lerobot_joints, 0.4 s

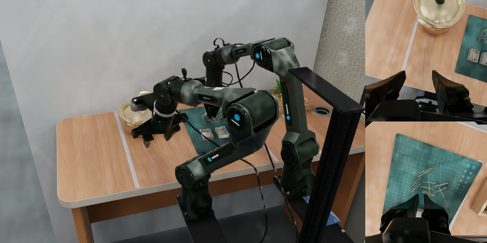R joints 19 114 -80 -2 60 5, 366 -24 39, 3 1 -100, 26 -97 0, 10. L joints 26 51 -29 -6 52 13, 168 219 112, 37 10 -92, 27 -96 0, 60. Camera -690 379 734, 81 -23 -54, -27 -96 0
{"right_j1.pos": 19.1, "right_j2.pos": 114.2, "right_j3.pos": -80.3, "right_j4.pos": -1.6, "right_j5.pos": 60.3, "right_j6.pos": 5.3, "right_grip.pos": 10, "left_j1.pos": 25.6, "left_j2.pos": 50.5, "left_j3.pos": -29.2, "left_j4.pos": -5.8, "left_j5.pos": 52.2, "left_j6.pos": 13.2, "left_grip.pos": 60}

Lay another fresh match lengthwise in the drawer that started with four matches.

{"right_j1.pos": 17.1, "right_j2.pos": 116.7, "right_j3.pos": -84.1, "right_j4.pos": -1.7, "right_j5.pos": 60.7, "right_j6.pos": 0.3, "right_grip.pos": 11, "left_j1.pos": 25.6, "left_j2.pos": 50.5, "left_j3.pos": -29.2, "left_j4.pos": -5.8, "left_j5.pos": 52.2, "left_j6.pos": 13.2, "left_grip.pos": 60}
